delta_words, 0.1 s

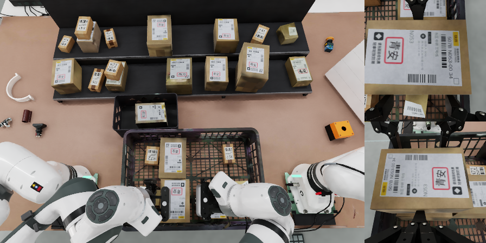R 33 840 1, -57 82 -1, 0 1 100, 0. L -95 833 -1, 23 97 1, 0 1 -100, 80. Camera 1040, -1 94 34, 100 1 0

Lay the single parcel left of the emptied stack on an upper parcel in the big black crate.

R left 35 down 4 near 4 tipaway 2 tipleft 3 L right 18 down 20 near 4 tipnear 1 tipright 3 close 1
